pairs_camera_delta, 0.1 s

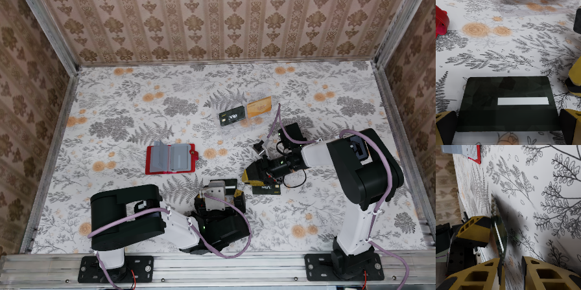R 90 104 997, -86 38 35, 49 37 79, 17. L 12 148 984, 14 -56 82, 97 -7 -22, 85. Camera 947, -3 -50 -86

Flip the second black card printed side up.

R: position x=+0 y=+0 z=+0 rotation rx=+0.1 ry=+0.1 rz=+0.0 grip=-1 | L: position x=+2 y=-2 z=-3 rotation rx=+0.1 ry=+1.3 rz=-0.8 grip=-2
